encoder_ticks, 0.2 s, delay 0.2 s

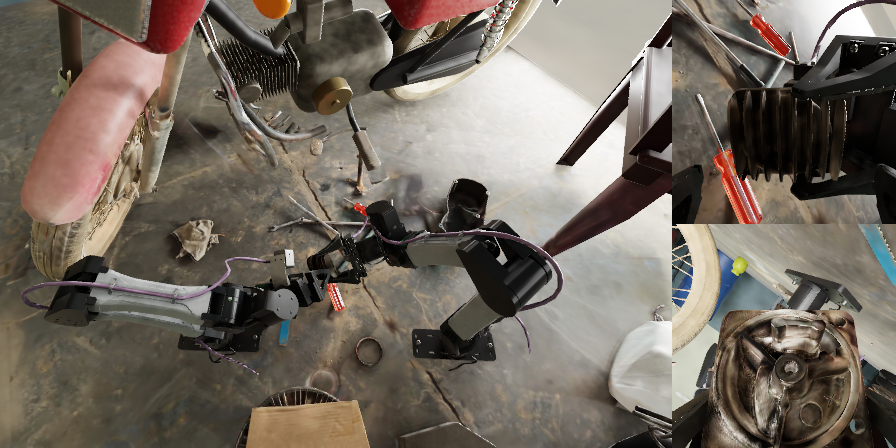R joints 40 90 34 19 -65 107, 149 32 153, -33 91 -26, -69 -41 -60, 67. L joints -89 44 17 -10 -45 -76, 124 63 157, 72 -55 -43, -15 -73 67, 89. Camera -186 1 908, 52 1 -85, 3 -100 1
2502,3077,2429,2264,1305,3261,67,1038,2551,2241,1934,1539,1183,89

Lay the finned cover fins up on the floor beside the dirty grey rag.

2502,3077,2429,2264,1305,3261,26,1070,2593,2227,2022,1566,1217,90
